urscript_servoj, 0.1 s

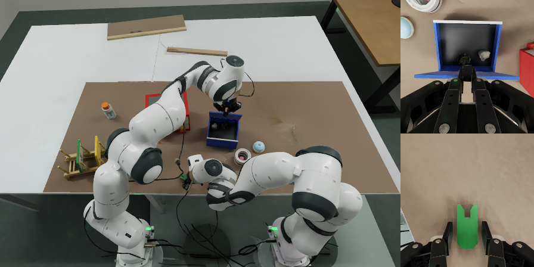R joints 53 8 9 -144 -8 176 8, 243 127 15, 19 36 -91, 88 -47 0, 42. L joints -32 24 -17 -76 9 101 139, 510 -75 231, 3 0 -100, 11 99 0, 13. Camera -143 49 1130, 51 0 -86, 0 -100 -1
servoj([0.9175, 0.1456, 0.1580, -2.5126, -0.1322, 3.0745, 0.1315]) # right
rq_move(134) # right
servoj([-0.5669, 0.4263, -0.3001, -1.3292, 0.1655, 1.7643, 2.4210]) # left
rq_move(217) # left

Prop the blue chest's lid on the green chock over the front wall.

servoj([0.9195, 0.1401, 0.1556, -2.5145, -0.1350, 3.0701, 0.1343]) # right
rq_move(145) # right
rq_move(254) # left
